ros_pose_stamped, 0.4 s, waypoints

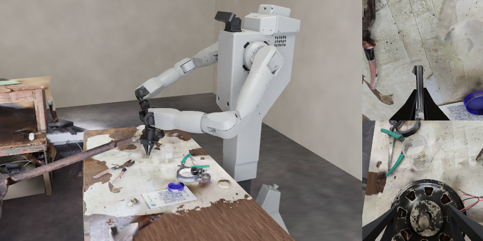R 485 -284 187, -14 69 -71, 96 -8 -26, 68. L 591 23 132, 10 -3 -99, -90 43 -11, 9. Camera 1023 1692 948, -33 -88 -34, -94 35 0
right_pose: {position: {x: 0.4852, y: -0.2839, z: 0.1871}, orientation: {x: -0.714, y: -0.589, z: -0.179, w: 0.333}}
right_gripper: {position: 0.0680}
left_pose: {position: {x: 0.5910, y: 0.0234, z: 0.1315}, orientation: {x: -0.532, y: 0.845, z: -0.042, w: 0.034}}
left_gripper: {position: 0.0095}

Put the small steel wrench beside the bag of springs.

right_pose: {position: {x: 0.4377, y: -0.2337, z: 0.1986}, orientation: {x: -0.614, y: -0.740, z: -0.135, w: 0.238}}
right_gripper: {position: 0.0551}
left_pose: {position: {x: 0.6771, y: 0.1112, z: 0.1001}, orientation: {x: -0.654, y: 0.754, z: -0.048, w: 0.043}}
left_gripper: {position: 0.0041}
